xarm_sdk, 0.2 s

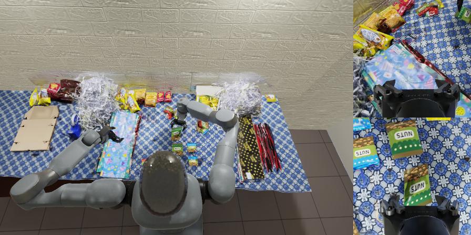R 511 -70 45, -16 16 -97, 24 96 12, 83. L 452 347 149, 49 -29 -82, -74 -64 -22, 96. Camera -90 -27 1339, 48 -3 -88, -4 -100 1
right.set_servo_cartesian([511.3, -70.0, 45.1, 173.2, -11.3, 167.4])
right.set_gripper_position(696)
left.set_servo_cartesian([452.1, 346.9, 149.0, -165.3, -31.6, -57.0])
left.set_gripper_position(798)

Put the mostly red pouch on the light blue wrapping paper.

right.set_servo_cartesian([510.0, -82.4, 69.3, 172.8, -11.2, 167.1])
left.set_servo_cartesian([462.2, 316.3, 143.5, -162.1, -29.1, -64.0])
left.set_gripper_position(753)
